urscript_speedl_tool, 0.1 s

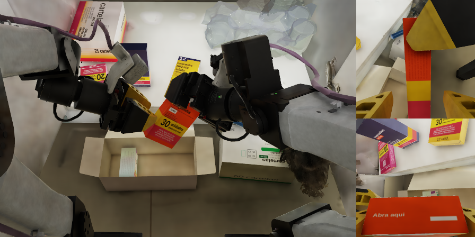R 15 454 354, -58 63 52, 73 69 -1, 71. L -63 453 331, 85 52 7, 30 -36 -88, 49. Camera 711, -1 82 57, 100 1 0

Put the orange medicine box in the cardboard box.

speedl(in_tool([-0.001, 0.002, 0.002, 0.00, 0.00, 0.00]), a=5) # right
rq_move(71) # right
speedl(in_tool([-0.001, 0.002, 0.033, 0.00, 0.00, 0.00]), a=5) # left
rq_move(122) # left
